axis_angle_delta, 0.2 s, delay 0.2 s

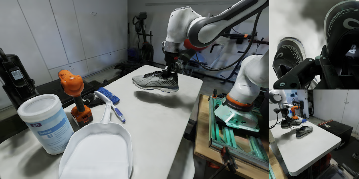R 409 130 147, 0 -7 -100, 14 99 -6, 21. Camera 299 748 451, 39 -74 -55, -87 -49 3

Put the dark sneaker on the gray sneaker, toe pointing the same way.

position: -0.4 -0.1 4.4; rotation: 0.79 0.37 0.49 2.0; gripper: 0.0
